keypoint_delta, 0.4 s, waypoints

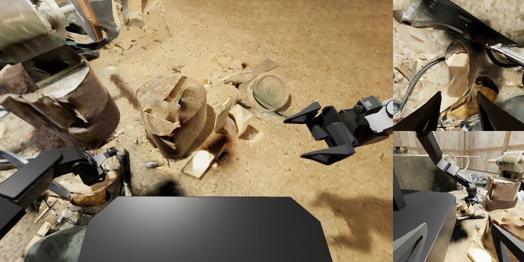R 226 341 183, -99 1 -16, -16 0 99, 85. L -372 670 189, -3 100 -1, 67 1 -75, 47. Base. Camera 759, 0 87 50, 100 -1 0

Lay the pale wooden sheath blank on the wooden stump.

R500500500499500505501500496 L497567496504500493497502499 B500500500
